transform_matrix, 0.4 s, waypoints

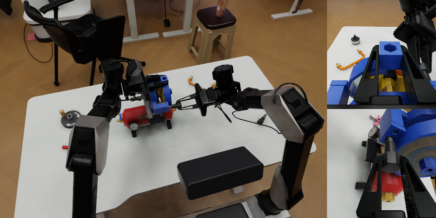R 368 -75 174, 14 96 -22, 87 -2 49, 22. L 440 -33 242, -1 -100 0, -100 1 0, 24. Camera -51 109 805, 55 -16 -82, -27 -96 0
right matrix: -0.468 0.872 0.143 0.368 0.262 -0.017 0.965 -0.075 0.844 0.489 -0.221 0.174; gripper: 0.022
left matrix: 0.002 -1.000 -0.014 0.440 0.000 0.014 -1.000 -0.033 1.000 0.002 0.000 0.242; gripper: 0.024

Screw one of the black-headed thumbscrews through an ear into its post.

right matrix: -0.470 0.872 0.139 0.368 0.261 -0.014 0.965 -0.066 0.844 0.490 -0.221 0.174; gripper: 0.000
left matrix: 0.001 -1.000 -0.015 0.440 0.001 0.015 -1.000 -0.032 1.000 0.001 0.001 0.242; gripper: 0.000
